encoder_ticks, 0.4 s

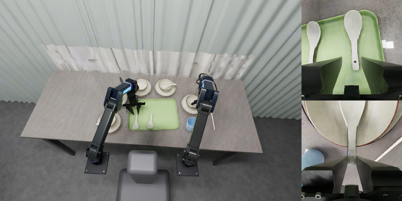R joints -16 146 115 -73 10 137, 397 -403 89, -29 -10 -95, 47 -88 -5, 16. L joints -18 158 125 -82 20 -7, 354 73 49, -53 -20 -83, 4 97 -25, 35. Camera -196 -45 1143, 52 1 -85, 3 -100 1
1865,3706,3357,1222,2162,3602,16,1847,3847,3474,1117,2279,1965,35

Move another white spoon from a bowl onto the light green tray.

1865,3692,3370,1193,2162,3602,0,1847,3803,3437,1109,2261,1980,36
